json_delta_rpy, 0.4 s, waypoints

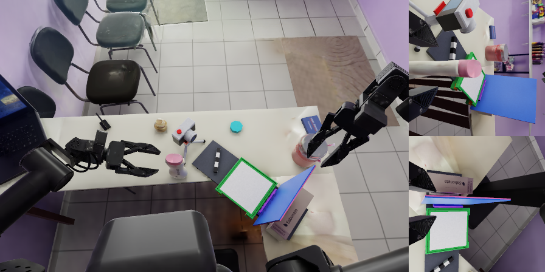R 311 -385 305, -35 37 -86, 65 76 6, 35. L 379 77 139, -5 -93 -38, -100 5 -1, 60. Camera 81 -72 919, 45 -2 -89, -4 -100 0

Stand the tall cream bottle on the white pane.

{"right": {"position": {"x": -0.1, "y": 0.3, "z": -0.1}, "rotation": {"roll": 0.1, "pitch": 0.0, "yaw": 0.0}, "grip": 0.35}, "left": {"position": {"x": -6.3, "y": -68.8, "z": -27.7}, "rotation": {"roll": 0.0, "pitch": 0.5, "yaw": 0.5}, "grip": 0.60}}
